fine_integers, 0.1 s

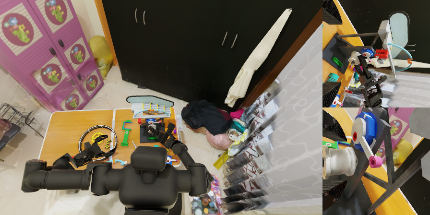R 489 12 152, 67 54 -50, 4 -71 -71, 79. L 301 282 325, 63 -73 -28, -76 -65 0, 105. Camera -142 -42 1521, 52 -1 -85, 2 -100 2
48895,1214,15246,-22099,3089,-8797,7903,30087,28194,32456,19794,-9090,14846,10520

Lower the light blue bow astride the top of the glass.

47543,-111,16227,-22126,3090,-8802,7904,30073,28195,32434,19788,-9098,14855,10466
